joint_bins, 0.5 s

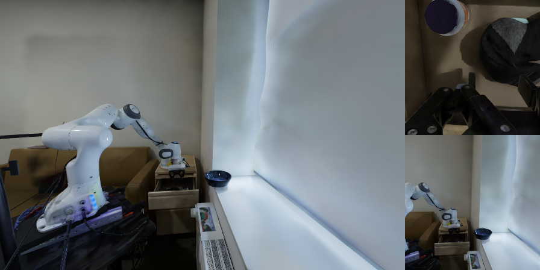R joints 44 62 -37 -104 65 146 -81, 607 52 148, 6 0 -100, -70 71 -4, 57. Camera -118 -785 702, 78 61 -13, 62 -79 2

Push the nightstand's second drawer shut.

107 95 141 82 186 149 42 216
